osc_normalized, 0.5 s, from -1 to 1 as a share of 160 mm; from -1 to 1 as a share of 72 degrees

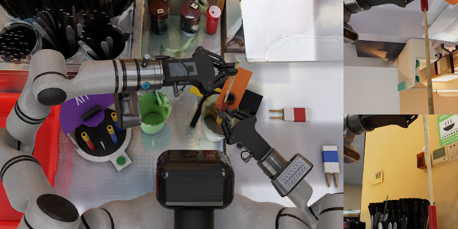R 289 -88 217, 69 68 25, 71 -71 -1, 11. L 293 -75 447, 16 -96 -24, 99 17 0, 4. Camera -62 38 1220, 33 0 -95, -1 -100 0

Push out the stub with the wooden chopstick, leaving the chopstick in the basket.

[0.000, 0.000, 0.000, 0.000, 0.000, 0.000, 1.00, 0.000, 0.000, -0.057, 0.000, 0.000, 0.000, 1.00]
